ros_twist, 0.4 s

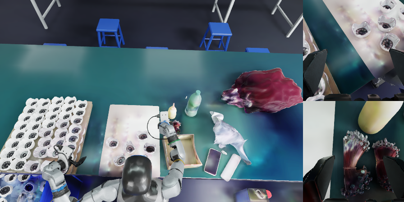R 439 -145 86, 65 -15 -75, 0 -98 20, 64. L 169 334 232, 70 -43 -57, -51 -86 2, 82. Camera -148 -29 1180, 57 -1 -82, 1 -100 2

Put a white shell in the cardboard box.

right_twist: {linear: {x: -0.121, y: 0.263, z: 0.002}, angular: {x: 0.33, y: 0.59, z: 0.82}}
right_gripper: {position: 0.065}
left_twist: {linear: {x: 0.000, y: 0.000, z: 0.000}, angular: {x: 0.00, y: 0.00, z: 0.00}}
left_gripper: {position: 0.082}
